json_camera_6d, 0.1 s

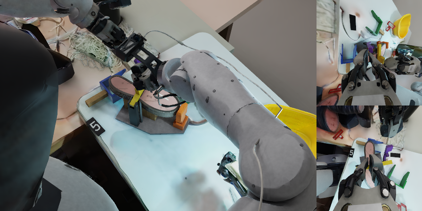R -65 -78 948, -60 -6 79, 62 -66 42, 0. L -84 -161 1011, 65 47 59, 63 9 -77, 0. Camera 986, 0 -54 -84
{"right": {"position": [-0.065, -0.078, 0.948], "rotation": [-0.499, -0.747, -0.440, 0.621, -0.662, 0.420], "gripper": 0.000}, "left": {"position": [-0.084, -0.161, 1.011], "rotation": [0.418, -0.876, 0.242, 0.632, 0.088, -0.770], "gripper": 0.000}}

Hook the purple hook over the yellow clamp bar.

{"right": {"position": [-0.061, -0.075, 0.961], "rotation": [-0.500, -0.748, -0.436, 0.622, -0.661, 0.421], "gripper": 0.000}, "left": {"position": [-0.083, -0.148, 1.030], "rotation": [0.418, -0.874, 0.247, 0.637, 0.088, -0.766], "gripper": 0.000}}
